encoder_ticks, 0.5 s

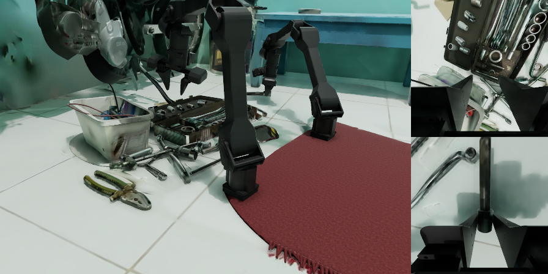R joints -34 132 108 -64 -5 -66, 387 -470 40, 8 5 -100, 54 -84 1, 23. L joints -18 100 90 -63 0 51, 368 114 169, 27 -8 -96, -90 -37 -22, 47. Camera -348 712 409, 64 -66 -40, -72 -70 0
1664,3547,3281,1318,1992,1296,23,1843,3188,3073,1327,2043,2632,47

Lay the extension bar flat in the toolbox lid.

1661,3529,3326,1261,1992,1290,0,1843,3188,3073,1327,2043,2632,48
